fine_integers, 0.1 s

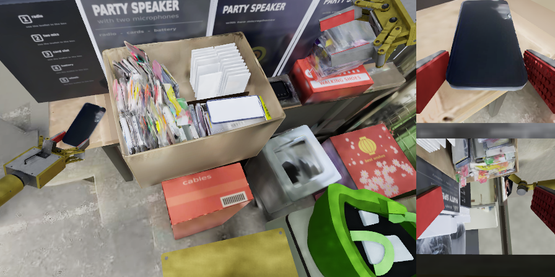R 514 -121 448, 14 84 -53, -98 21 6, 81. L 615 448 13, 73 -40 -56, -48 -88 0, 71. Camera 223 185 749, 40 -18 -90, -20 -97 11
51386,-12058,44777,-13855,17780,8435,8132,61508,44824,1328,25031,-6315,13350,7051

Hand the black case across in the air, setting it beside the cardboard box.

51309,-11930,44539,-13859,17862,8456,8275,61480,44839,1291,25041,-6281,13323,8300
